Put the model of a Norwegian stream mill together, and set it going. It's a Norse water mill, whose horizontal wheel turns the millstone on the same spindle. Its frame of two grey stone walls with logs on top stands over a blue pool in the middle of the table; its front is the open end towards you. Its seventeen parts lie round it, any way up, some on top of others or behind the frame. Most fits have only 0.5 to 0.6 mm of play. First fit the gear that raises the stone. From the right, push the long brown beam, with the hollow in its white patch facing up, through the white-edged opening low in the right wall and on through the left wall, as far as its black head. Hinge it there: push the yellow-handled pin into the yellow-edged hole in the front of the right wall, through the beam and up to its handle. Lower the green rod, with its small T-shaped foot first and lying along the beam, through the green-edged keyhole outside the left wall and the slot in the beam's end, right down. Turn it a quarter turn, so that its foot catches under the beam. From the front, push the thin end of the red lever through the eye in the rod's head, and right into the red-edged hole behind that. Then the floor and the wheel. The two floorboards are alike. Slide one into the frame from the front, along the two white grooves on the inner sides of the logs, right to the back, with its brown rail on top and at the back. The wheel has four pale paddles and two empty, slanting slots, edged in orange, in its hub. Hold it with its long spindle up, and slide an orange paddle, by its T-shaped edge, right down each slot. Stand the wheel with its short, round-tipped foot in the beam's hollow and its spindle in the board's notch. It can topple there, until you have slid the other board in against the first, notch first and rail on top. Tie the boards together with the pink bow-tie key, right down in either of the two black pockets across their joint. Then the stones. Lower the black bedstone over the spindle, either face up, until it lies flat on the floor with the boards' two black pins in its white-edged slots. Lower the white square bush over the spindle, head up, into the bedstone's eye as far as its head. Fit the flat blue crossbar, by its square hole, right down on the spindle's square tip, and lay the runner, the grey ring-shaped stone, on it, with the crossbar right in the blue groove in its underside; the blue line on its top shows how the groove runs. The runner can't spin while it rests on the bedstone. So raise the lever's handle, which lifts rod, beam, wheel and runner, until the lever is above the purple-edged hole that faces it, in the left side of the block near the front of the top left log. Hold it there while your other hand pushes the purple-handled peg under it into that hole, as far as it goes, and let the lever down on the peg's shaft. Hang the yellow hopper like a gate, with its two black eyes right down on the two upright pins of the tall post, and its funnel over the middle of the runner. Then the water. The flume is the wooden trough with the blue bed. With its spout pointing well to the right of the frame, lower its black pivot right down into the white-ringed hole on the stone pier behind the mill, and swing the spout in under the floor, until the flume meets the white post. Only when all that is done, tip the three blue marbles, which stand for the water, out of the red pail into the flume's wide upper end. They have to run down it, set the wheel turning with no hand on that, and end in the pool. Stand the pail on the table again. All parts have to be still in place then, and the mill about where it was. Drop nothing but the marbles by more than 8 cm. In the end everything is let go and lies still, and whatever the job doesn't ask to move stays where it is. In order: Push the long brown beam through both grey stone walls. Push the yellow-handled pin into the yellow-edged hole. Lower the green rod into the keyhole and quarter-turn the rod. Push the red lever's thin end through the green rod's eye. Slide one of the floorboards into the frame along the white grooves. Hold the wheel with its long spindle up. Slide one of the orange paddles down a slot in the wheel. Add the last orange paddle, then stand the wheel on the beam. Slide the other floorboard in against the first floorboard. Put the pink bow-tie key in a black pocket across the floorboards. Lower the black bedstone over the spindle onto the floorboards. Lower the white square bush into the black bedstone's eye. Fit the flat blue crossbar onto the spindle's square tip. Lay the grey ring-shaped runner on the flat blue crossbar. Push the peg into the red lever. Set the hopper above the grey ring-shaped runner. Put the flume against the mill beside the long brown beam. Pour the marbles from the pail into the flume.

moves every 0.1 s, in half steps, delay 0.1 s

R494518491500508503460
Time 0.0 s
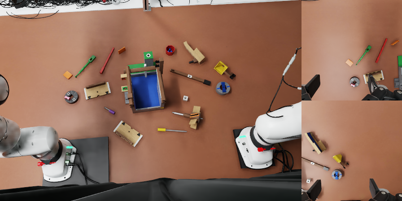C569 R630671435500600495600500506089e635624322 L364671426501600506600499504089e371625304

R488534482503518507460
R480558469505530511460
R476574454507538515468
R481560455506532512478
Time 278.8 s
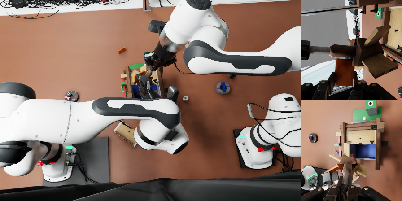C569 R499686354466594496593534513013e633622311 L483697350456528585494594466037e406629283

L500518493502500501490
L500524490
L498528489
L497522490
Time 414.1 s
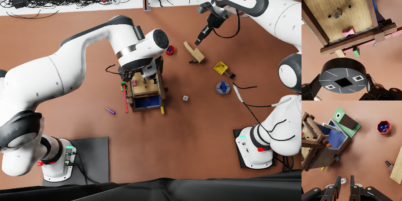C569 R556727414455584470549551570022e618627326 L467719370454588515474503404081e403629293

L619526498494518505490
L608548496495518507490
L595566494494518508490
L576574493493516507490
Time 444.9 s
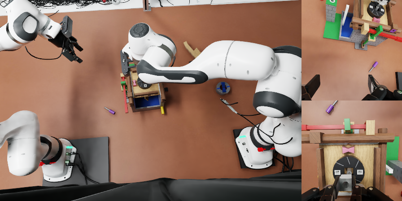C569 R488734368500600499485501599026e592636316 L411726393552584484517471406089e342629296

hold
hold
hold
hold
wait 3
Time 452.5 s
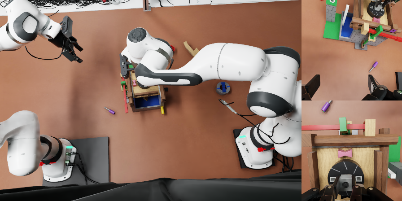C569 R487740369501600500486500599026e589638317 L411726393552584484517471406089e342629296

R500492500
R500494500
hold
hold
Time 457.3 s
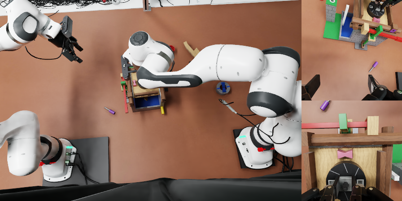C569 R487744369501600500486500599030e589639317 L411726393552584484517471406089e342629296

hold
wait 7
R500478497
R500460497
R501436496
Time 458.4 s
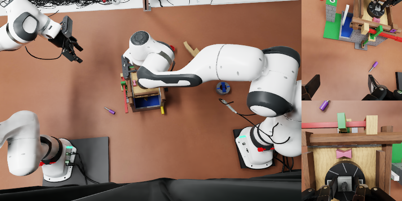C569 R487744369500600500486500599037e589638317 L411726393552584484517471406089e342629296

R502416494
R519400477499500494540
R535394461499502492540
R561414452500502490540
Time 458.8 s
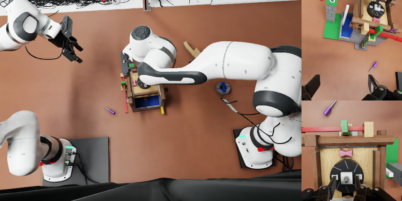C569 R487735368498600499486500599045e593636316 L411726393552584484517471406089e342629296

R580438449504504488533
R599460447504506488523
R586478458504506488512
R591488464502506490500
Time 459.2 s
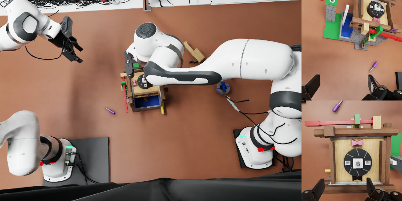C569 R495727362500600499486501599081e601630314 L411726393552584484517471406089e342629296

R598494472502506490500
R607498473502506490500
R588494479504504491500
R589496482505504493500
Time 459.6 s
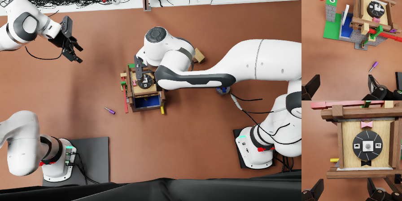C569 R507728357504600498487503599082e610627311 L411726393552584484517471406089e342629296

R592500487505506493500
R601506488506506495500
R579502495505506496500
R582504499507506497500
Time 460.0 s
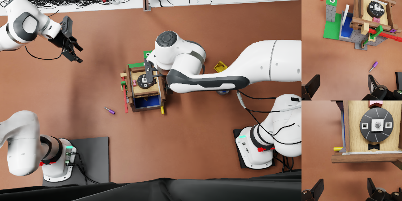C569 R519730355508600498488503599082e618624310 L411726393552584484517471406089e342629296

R585508501507506497500
R595512504508506496500
R578506504507506497500
R579508507507506497500
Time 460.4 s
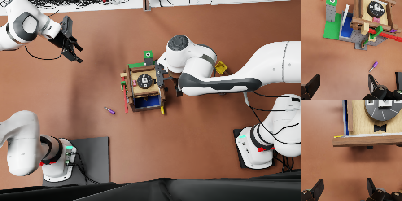C569 R531733354510599498489503599082e626622308 L411726393552584484517471406089e342629296

R582510509507506497500
R591514513505506496500
R574508513506506499500
R574510516506506499500
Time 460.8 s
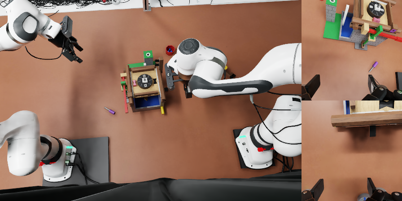C569 R542737353512599498490503599082e633622307 L411726393552584484517471406089e342629296

R579512517507506497500
R587518520505506496500
R569512517506504499500
R571512521506504499500
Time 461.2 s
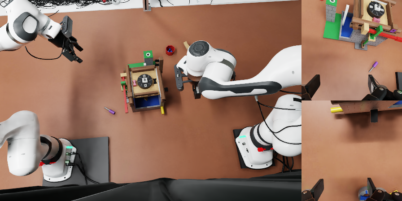C569 R554741354514599498492503600082e640621305 L411726393552584484517471406089e342629296

R574514523506504499500
R584520527505504496500
R566512525
R566516527
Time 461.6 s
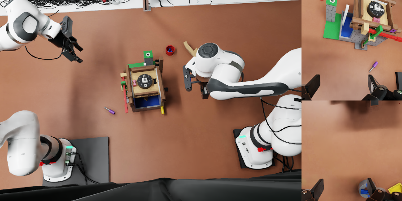C569 R565746356516599498494503600082e645622304 L411726393552584484517471406089e342629296

R569518531506500499500
R579524537505502496500
R564516531
R565518533
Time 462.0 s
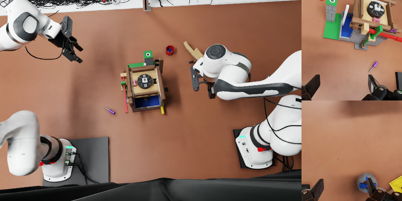C569 R575751359518598499495502600082e648622303 L411726393552584484517471406089e342629296

R564522538504500498500
R574528545
R558520539504502498500
R558524543
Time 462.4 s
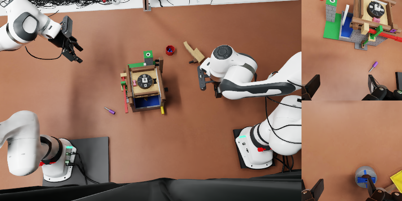C569 R585756362520598499496502600082e649622302 L411726393552584484517471406089e342629296

R559530549505502496500
R566538556505502493500
R553532550503502495500
R548536553502502494500
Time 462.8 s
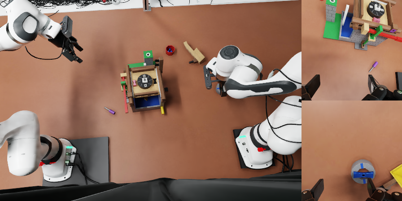C569 R594762366520598499497501600082e649622303 L411726393552584484517471406089e342629296

R541538556503502492500
R540540558503500492500
R538538557503500492500
R529526550505500493500
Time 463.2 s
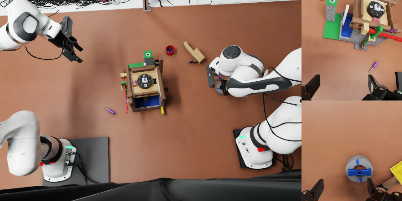C569 R599768370521598499498502600082e644622306 L411726393552584484517471406089e342629296

R522520545505500493500
R516516543505500493500
R514516542505500493500
R516514543505502493500
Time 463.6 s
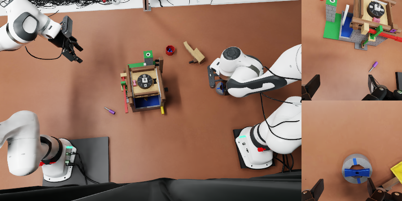C569 R602772372522598499498502600082e639622310 L411726393552584484517471406089e342629296

R515512545505502493500
R515512545505502493500
R513512544505500493500
R513510544505500493500
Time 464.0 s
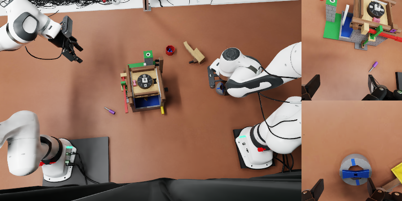C569 R603775373523597499498502600082e636622312 L411726393552584484517471406089e342629296

R511504540503500495500
R510498539503500495500
R508494537503500495500
R506492536
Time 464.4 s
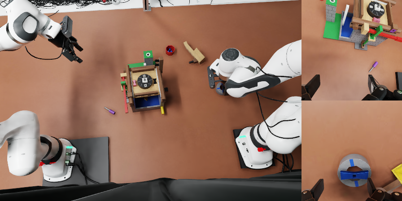C569 R603777373523597499498502600082e634622314 L411726393552584484517471406089e342629296

R507492535
R508494530
R507496517
R504498508
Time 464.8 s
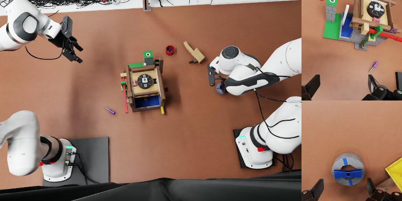C569 R604776377524597500498500600082e633623315 L411726393552584484517471406089e342629296

R503500500
R502498497
R502498494
R501496496
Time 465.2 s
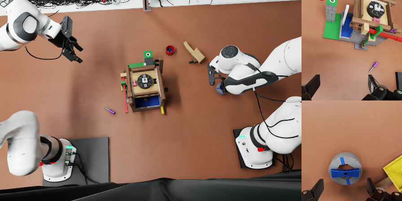C569 R604776378525597501498500600082e632623316 L411726393552584484517471406089e342629296

R498496496
R498496496
R497498498
R497498498
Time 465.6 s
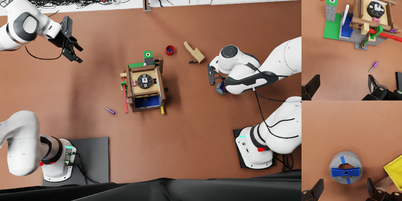C569 R604776378526597500498500600082e632623316 L411726393552584484517471406089e342629296

R497498498
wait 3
R502502497501500506500
R505508496500500510500
R508518496500500510500
R511528495500498510500
R508536496501498508500
R508538499500498507500
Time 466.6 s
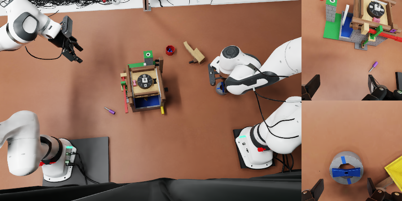C569 R605777378524597500498500600082e632623316 L411726393552584484517471406089e342629296

R509538501
R509538504
R509536504
R507532505
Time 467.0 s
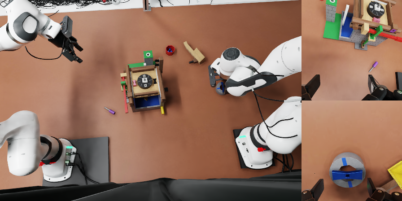C569 R606780377523597500498500600082e630623318 L411726393552584484517471406089e342629296

R507532505
R507530505
R507526505
R507522505
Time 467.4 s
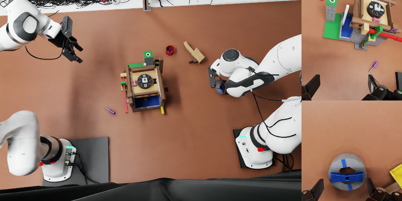C569 R606783377523597500497501600082e628624320 L411726393552584484517471406089e342629296

R504518505
R504516505
R502514504
R500510500
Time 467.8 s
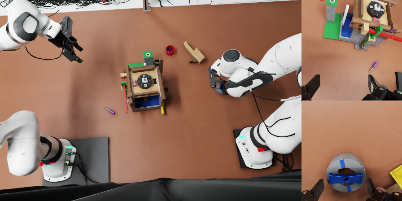C569 R607784378522597500497500600082e626624321 L411726393552584484517471406089e342629296

R498506499
hold
hold
hold
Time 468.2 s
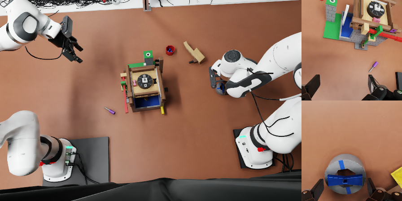C569 R607786378521598500497500600082e625625322 L411726393552584484517471406089e342629296

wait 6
R498500499
R500502497
R500502497
R498500499
R500500500502500501460
R500500500502500501460
R500500500500500500460
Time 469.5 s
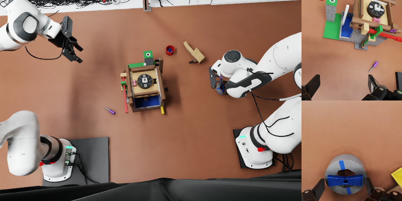C569 R607786378521598500497500600073e625625322 L411726393552584484517471406089e342629296

R500500500501500498460
R502500501501500498460
R502500501501500498460
R502500501501500498460
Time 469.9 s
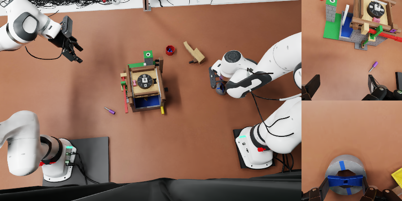C569 R607786378521598500497500600064e625625322 L411726393552584484517471406089e342629296

hold
hold
hold
hold
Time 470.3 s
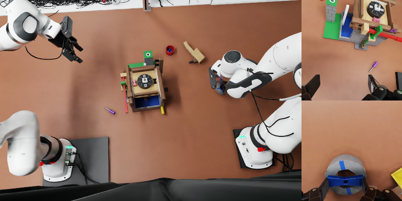C569 R607786378521598501497500600064e625625322 L411726393552584484517471406089e342629296

hold
hold
hold
hold
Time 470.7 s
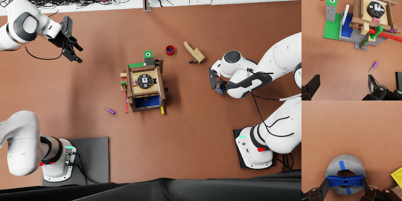C569 R607786378521598501497500600064e625625322 L411726393552584484517471406089e342629296

R500480500
R501460498
R500432493
R498408489500498500490
R480388466499494502490
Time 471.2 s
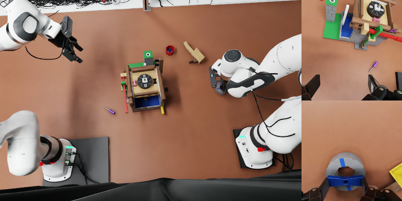C569 R607782378522597501497500600064e629624319 L411726393552584484517471406089e342629296

R464376443500490503490
R437374423500488503490
R416376414500486503490
R395384416498486503490
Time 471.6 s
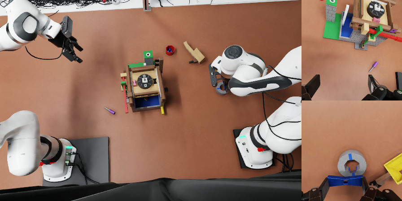C569 R602766373523597503493499600064e644622306 L411726393552584484517471406089e342629296

R383392420496486502490
R391410440496488502490
R399424456496490499490
R409438465495492497490
